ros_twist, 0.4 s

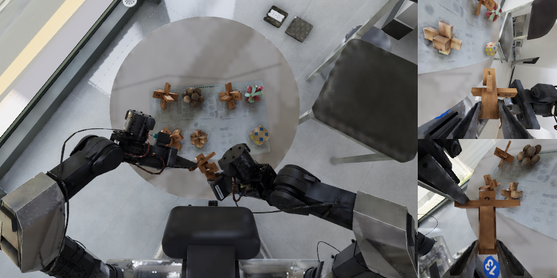R 278 -3 565, 5 55 -83, 54 -71 -44, 25. L 313 61 589, -21 -85 -48, 8 -51 86, 25. Camera 302 0 1161, 15 2 -99, 0 -100 -2

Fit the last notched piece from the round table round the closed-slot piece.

right_twist: {linear: {x: 0.000, y: 0.000, z: 0.000}, angular: {x: 0.00, y: 0.00, z: 0.00}}
right_gripper: {position: 0.000}
left_twist: {linear: {x: -0.021, y: -0.012, z: -0.005}, angular: {x: 0.00, y: 0.00, z: 0.00}}
left_gripper: {position: 0.000}
